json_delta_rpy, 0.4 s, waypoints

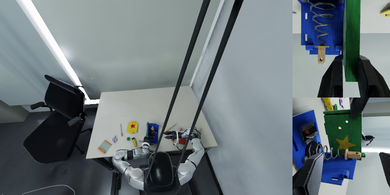R 303 -99 139, 17 95 -26, 13 24 96, 59. L 310 57 118, 88 -15 -46, 16 99 -2, 13. Camera -77 75 1094, 65 -4 -76, -9 -100 -2

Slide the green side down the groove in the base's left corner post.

{"left": {"position": {"x": 0.2, "y": -0.6, "z": 1.4}, "rotation": {"roll": 0.6, "pitch": 1.9, "yaw": 0.5}, "grip": 0.00}}
